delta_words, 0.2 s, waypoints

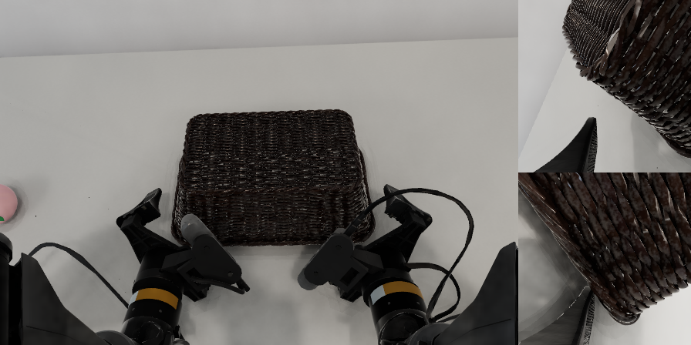R 120 551 236, 1 46 89, 51 -77 39, 100. L -140 552 240, 0 46 89, 50 77 -40, 99. Camera 606, -4 87 50, 100 5 0

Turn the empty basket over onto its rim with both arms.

R right 1 up 1 near 13 tipnear 4 L left 3 down 1 near 13 tipnear 4 open 1
